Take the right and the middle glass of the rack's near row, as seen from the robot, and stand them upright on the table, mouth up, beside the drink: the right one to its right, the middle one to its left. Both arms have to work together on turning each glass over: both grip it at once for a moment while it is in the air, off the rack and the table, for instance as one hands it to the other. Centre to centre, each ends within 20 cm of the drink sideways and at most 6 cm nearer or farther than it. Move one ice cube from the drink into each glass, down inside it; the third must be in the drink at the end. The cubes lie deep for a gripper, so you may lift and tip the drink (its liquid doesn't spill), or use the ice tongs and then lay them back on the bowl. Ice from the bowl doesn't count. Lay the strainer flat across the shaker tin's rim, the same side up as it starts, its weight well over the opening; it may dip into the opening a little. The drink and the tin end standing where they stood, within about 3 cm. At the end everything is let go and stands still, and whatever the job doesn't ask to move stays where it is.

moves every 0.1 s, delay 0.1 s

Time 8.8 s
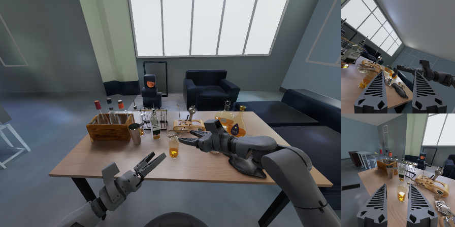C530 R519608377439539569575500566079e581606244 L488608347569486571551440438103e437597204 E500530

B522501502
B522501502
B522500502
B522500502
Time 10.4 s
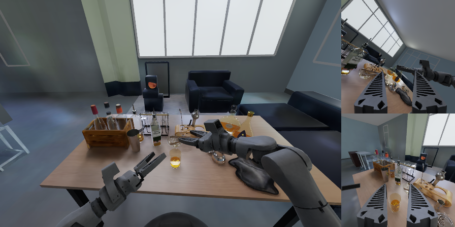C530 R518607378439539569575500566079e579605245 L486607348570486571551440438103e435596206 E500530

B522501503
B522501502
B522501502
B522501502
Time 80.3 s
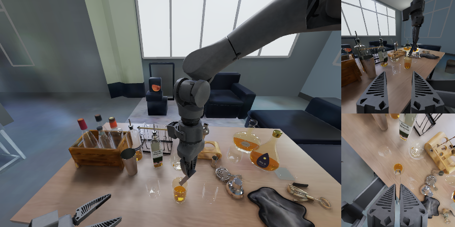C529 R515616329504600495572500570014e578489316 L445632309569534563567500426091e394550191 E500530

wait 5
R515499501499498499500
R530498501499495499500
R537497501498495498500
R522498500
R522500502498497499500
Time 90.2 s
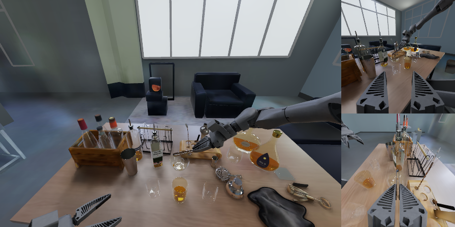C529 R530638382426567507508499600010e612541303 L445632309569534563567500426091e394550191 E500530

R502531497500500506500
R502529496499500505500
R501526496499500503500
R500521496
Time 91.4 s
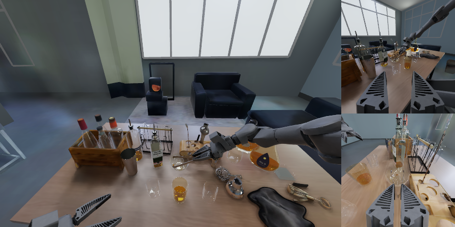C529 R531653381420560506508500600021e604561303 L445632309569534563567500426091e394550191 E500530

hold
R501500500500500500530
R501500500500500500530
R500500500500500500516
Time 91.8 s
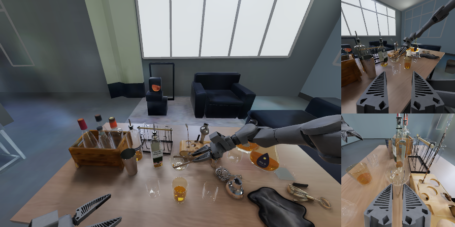C529 R531653381420560506508500600042e604560303 L445632309569534563567500426091e394550191 E500530

hold
hold
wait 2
R507486499
R515473498
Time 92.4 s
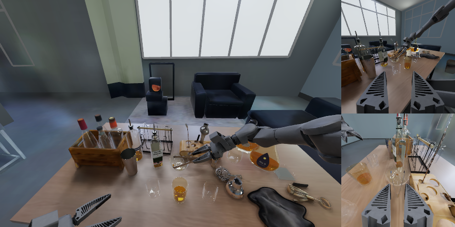C529 R531653381420560506508501600050e605559302 L445632309569534563567500426091e394550191 E500530

R521464501
R521463501
R513477502
R506491503
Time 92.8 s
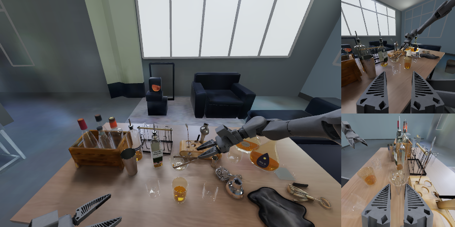C529 R538641380420560506508501600050e611552300 L445632309569534563567500426091e394550191 E500530

R502499500
hold
hold
R515503494499502495483
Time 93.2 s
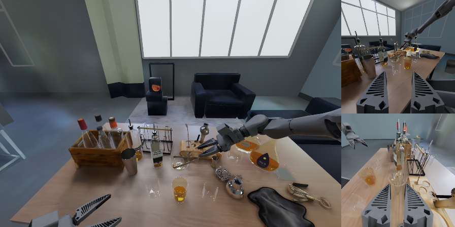C529 R538640380420560506508500600050e613550299 L445632309569534563567500426091e394550191 E500530

R529506489498504490483
R531500492499504490493
R531498493500504490500
R533501491499504488500
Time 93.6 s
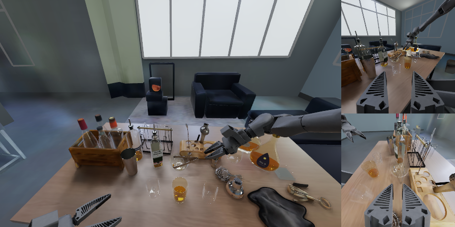C529 R549643375429570507512502599032e618543295 L445632309569534563567500426091e394550191 E500530

R530500492499504489500
R529499494499504490500
R532501492499504489500e510491482
R530501492499504489500e509493483
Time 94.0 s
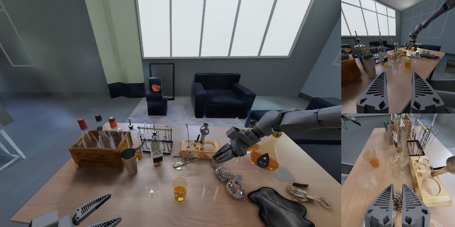C529 R562645371442581508517502599033e623536289 L445632309569534563567500426091e394550191 E500530

R530502491498505490500
R531504491498504490500
R528503493499503490500
R516500497500502494500
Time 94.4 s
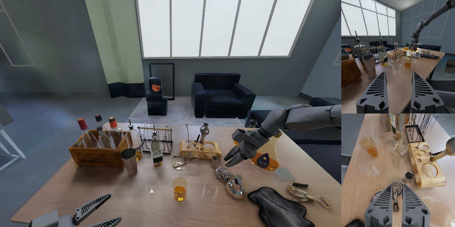C529 R575648366456590508522502597033e626533284 L445632309569534563567500426091e394550191 E500530

R512500498500502495500
R514502496499502495500
R514502496499501495500
R511501496500501496500
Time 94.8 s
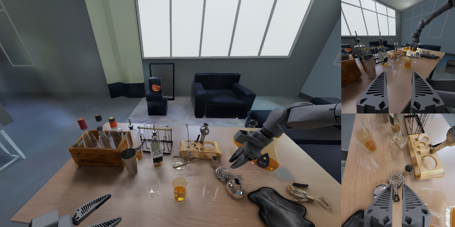C529 R581648365464593508525501597033e627532282 L445632309569534563567500426091e394550191 E500530

R508501496500501497500
R507501498500501497500e500492501
R506501499e499491503
R503496504501500499500
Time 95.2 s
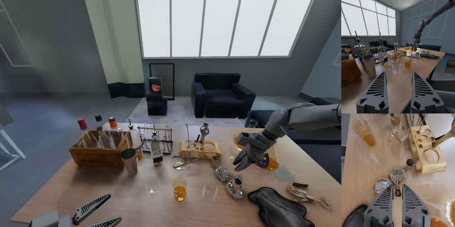C529 R585650362469595507526501596033e627530281 L445632309569534563567500426091e394550191 E500530

R502497503501500499500
R503499500500501498500
R504500499
R503500500
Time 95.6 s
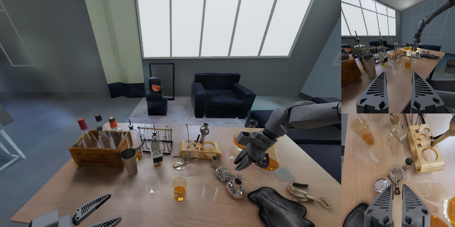C529 R587649363471595508527500596033e627529282 L445632309569534563567500426091e394550191 E500530

hold
Re499495503
Re499495503
R498497505
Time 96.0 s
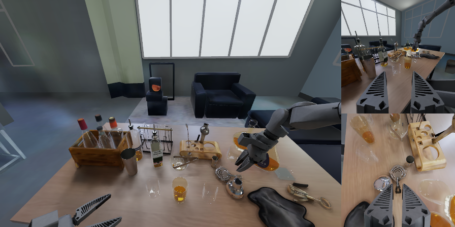C529 R588650362471596507527501596033e627528282 L445632309569534563567500426091e394550191 E500530

R499499502
hold
hold
hold
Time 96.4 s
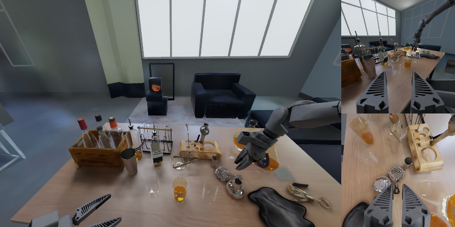C529 R587649363471595508527500596033e627528282 L445632309569534563567500426091e394550191 E500530

hold
hold
hold
R499511499
R499521498
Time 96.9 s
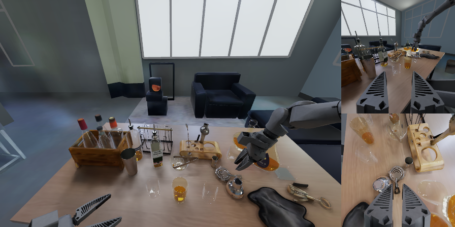C529 R587650363471595509527500596033e627528283 L445632309569534563567500426091e394550191 E500530

R499528495
R498528496499499499500
R498528496
R497527496
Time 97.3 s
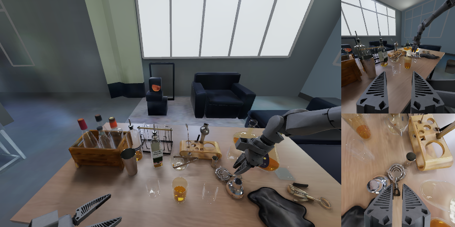C529 R587660363472596509527499596033e625531286 L445632309569534563567500426091e394550191 E500530

R498523495
R498520496
R498516498
R499514498
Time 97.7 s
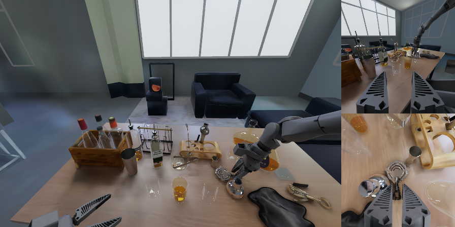C529 R587668362472596508527500596033e624534288 L445632309569534563567500426091e394550191 E500530

R499508498
R499503498
R498501500500500500494
R498501500500500500494
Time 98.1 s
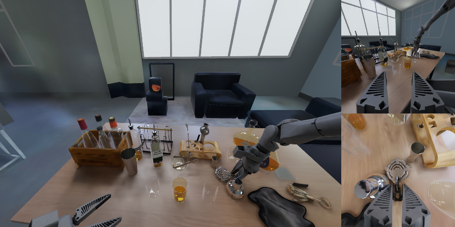C529 R587671362472596508527500596032e623535289 L445632309569534563567500426091e394550191 E500530

R498501499500500501488
R499500499500500501488
R500500499499500500488
R500500500499500500490
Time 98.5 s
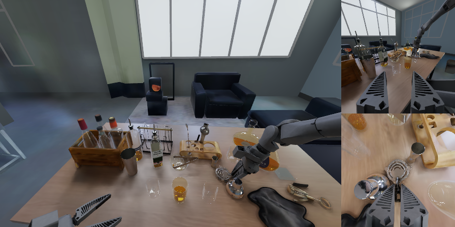C529 R587671362471596508526500596017e623536289 L445632309569534563567500426091e394550191 E500530

R500500500500500500494
R500500499500500500494
R500500499500500500494
R501500500500500500504
